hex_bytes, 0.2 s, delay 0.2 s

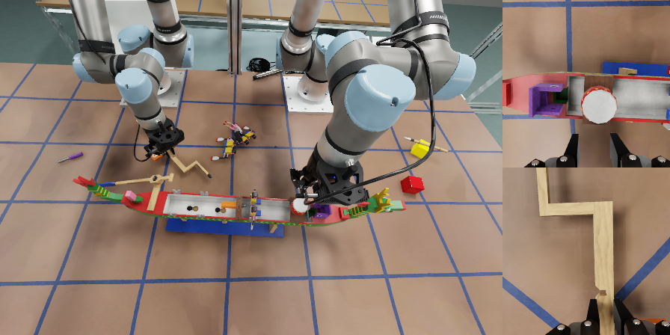R -260 667 436, 1 100 0, -72 1 -70, 16. L 179 486 221, 0 100 1, -100 0 -3, 30. Camera 706, 6 86 50, 100 -6 0

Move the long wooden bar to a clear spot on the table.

8027FE809800800800FFF800800800800800800AA2
